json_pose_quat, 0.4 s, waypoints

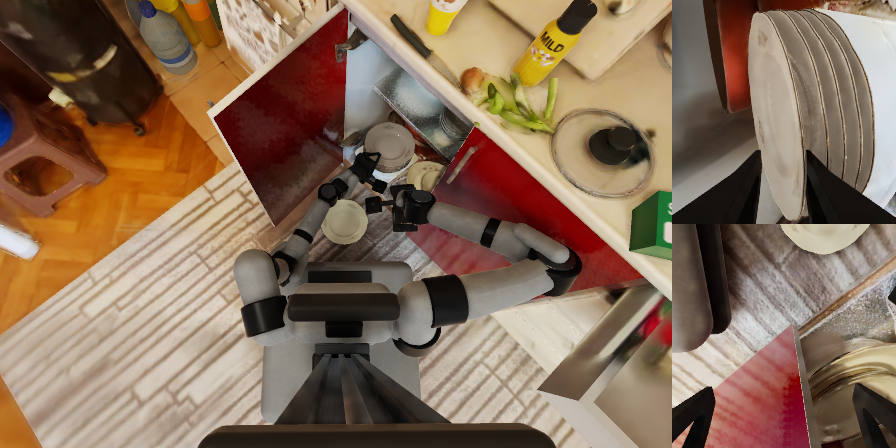R 305 -170 329, 0 0 -100, 100 4 0, 89. L 557 -118 202, 68 -65 -35, -25 23 -94, 27. Camera -42 13 1354, 29 1 -96, 2 -100 0
{"right": {"position": [0.305, -0.170, 0.329], "rotation": [0.000, 0.692, 0.722, 0.001], "gripper": 0.089}, "left": {"position": [0.557, -0.118, 0.202], "rotation": [0.222, -0.324, 0.753, -0.527], "gripper": 0.027}}

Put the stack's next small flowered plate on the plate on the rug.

{"right": {"position": [0.307, -0.169, 0.331]}, "left": {"position": [0.558, -0.118, 0.205], "rotation": [0.225, -0.324, 0.750, -0.532], "gripper": 0.028}}
